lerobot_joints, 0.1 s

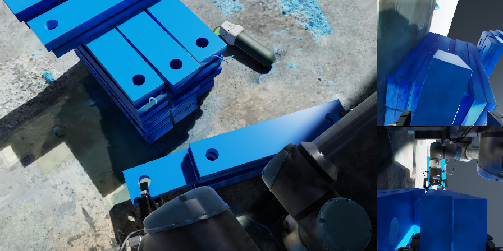R joints 0 -33 86 -52 -74 -90, 207 -639 182, 28 96 2, -1 -2 100, 69. L joints 0 -39 144 -103 23 -108, 383 -21 148, 93 -37 -1, 12 27 96, 88. Camera 121 13 1100, 34 -24 -91, -57 -82 0
{"right_j1.pos": -0.3, "right_j2.pos": -32.5, "right_j3.pos": 86.0, "right_j4.pos": -52.4, "right_j5.pos": -73.9, "right_j6.pos": -90.1, "right_grip.pos": 78, "left_j1.pos": 0.5, "left_j2.pos": -39.1, "left_j3.pos": 143.8, "left_j4.pos": -103.4, "left_j5.pos": 22.6, "left_j6.pos": -108.2, "left_grip.pos": 100}

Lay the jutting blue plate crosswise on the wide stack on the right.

{"right_j1.pos": 0.2, "right_j2.pos": -33.6, "right_j3.pos": 88.4, "right_j4.pos": -53.9, "right_j5.pos": -73.5, "right_j6.pos": -90.1, "right_grip.pos": 32, "left_j1.pos": 1.3, "left_j2.pos": -38.4, "left_j3.pos": 145.0, "left_j4.pos": -105.7, "left_j5.pos": 23.7, "left_j6.pos": -108.2, "left_grip.pos": 100}
